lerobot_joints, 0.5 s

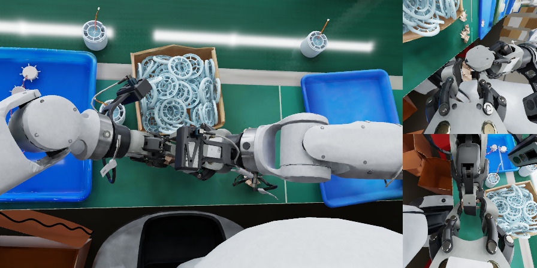R joints -25 -53 -7 -117 -37 1 30, 252 99 175, 7 77 -63, 100 -9 0, 41. L joints 37 -23 -5 -111 -36 -6 -38, 252 101 174, -8 -84 -54, -5 -54 84, 28. Camera 152 181 863, 19 -19 -96, -3 -98 19
{"right_j1.pos": -24.7, "right_j2.pos": -53.0, "right_j3.pos": -7.5, "right_j4.pos": -117.1, "right_j5.pos": -36.7, "right_j6.pos": 1.3, "right_j7.pos": 30.4, "right_grip.pos": 34, "left_j1.pos": 36.7, "left_j2.pos": -22.6, "left_j3.pos": -4.7, "left_j4.pos": -110.5, "left_j5.pos": -35.7, "left_j6.pos": -5.5, "left_j7.pos": -38.5, "left_grip.pos": 23}

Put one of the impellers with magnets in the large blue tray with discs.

{"right_j1.pos": -24.7, "right_j2.pos": -53.1, "right_j3.pos": -7.4, "right_j4.pos": -117.0, "right_j5.pos": -36.7, "right_j6.pos": 1.2, "right_j7.pos": 30.5, "right_grip.pos": 48, "left_j1.pos": 36.7, "left_j2.pos": -22.6, "left_j3.pos": -4.7, "left_j4.pos": -110.5, "left_j5.pos": -35.7, "left_j6.pos": -5.5, "left_j7.pos": -38.5, "left_grip.pos": 0}
